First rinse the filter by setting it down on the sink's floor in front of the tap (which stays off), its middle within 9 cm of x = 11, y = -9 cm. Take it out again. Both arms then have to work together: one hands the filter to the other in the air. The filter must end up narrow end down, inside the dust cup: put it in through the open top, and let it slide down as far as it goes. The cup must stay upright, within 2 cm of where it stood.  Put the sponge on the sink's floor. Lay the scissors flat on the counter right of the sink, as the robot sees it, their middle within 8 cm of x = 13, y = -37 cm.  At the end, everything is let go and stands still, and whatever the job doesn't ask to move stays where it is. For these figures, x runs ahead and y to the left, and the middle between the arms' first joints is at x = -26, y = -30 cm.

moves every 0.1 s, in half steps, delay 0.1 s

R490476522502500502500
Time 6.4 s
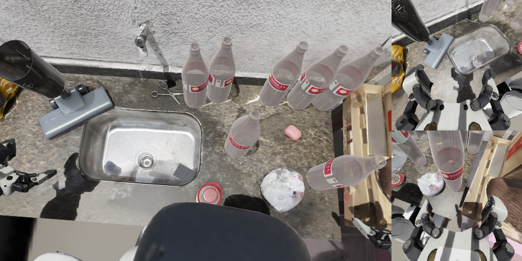C573 R614681254478557579597502526120e588682150 L399671289544555571585501447120e394678180

R480452543505500503500
R464422568507496503489e574456516 Le487470476
R458408581507496505489e591444530 Le484458468
R456406582507496503486 L497506496
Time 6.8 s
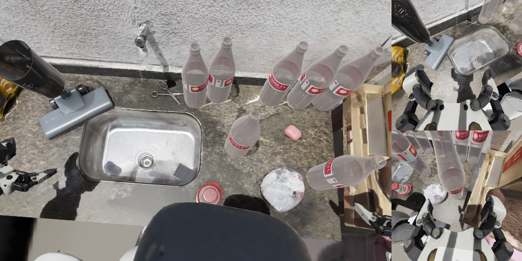C573 R609669264476554581597505525114e597677153 L399671289544554572585501447120e393676178

R457402583509496504492
R453402586509494504489 Le490470481
R456404588507496505492 Le490466478
R452408589509496504486e566438589 L500504498
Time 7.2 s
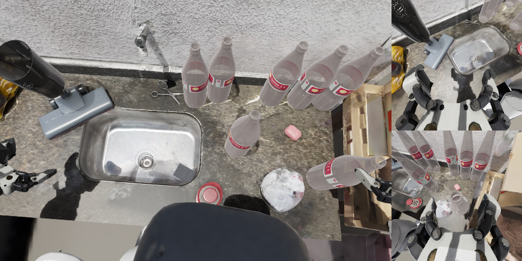C573 R600649282472548583596508527099e615665166 L399671289544554572585501447120e392672176

R448412589511496506490e555432587
R446430581500508508490 L535510500500512498488
R449454573485520509495 L567522498498526498488
R450478556475528507500 L605536494495540495473e478482510
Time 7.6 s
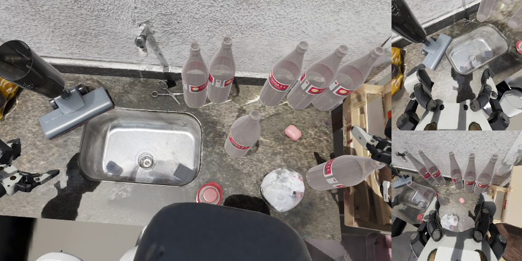C573 R590634299473545585596514522085e626648183 L403673289548555569582501443113e390670175

R455494543467534508500 L627542494493546493479e468482522
R457508533467532508500 L636548486491548496472
R462516527469530506500 L637544484493550495482
R467524520471528506500 L638544478493550495490
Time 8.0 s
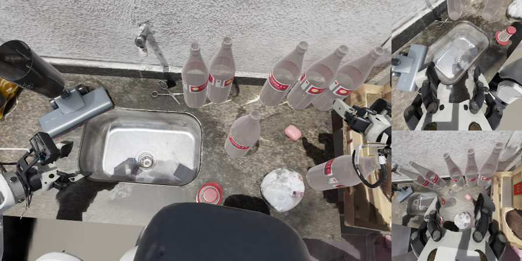C573 R582633307490562578597524494084e627624197 L428682287568556547559496420079e385669181

R471524518475526507500 L636544474493550497500
R474522515477524506500 L636540468494550499500
R478522512479522506500e445380508 L636538464494550499500
R494514509480526502500 L635536458496546501500
